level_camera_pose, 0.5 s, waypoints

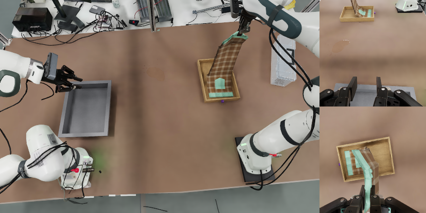R 398 777 730, 0 100 0, 7 0 100, 12. L -415 846 480, 71 71 6, 8 0 -100, 37. Camera 1201, -1 92 38, 100 1 0
R600694433500600500507500600012 L396712370571571506508500400037

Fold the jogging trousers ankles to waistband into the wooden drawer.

R598705445500600499501501600000 L396712370571571506508500400036
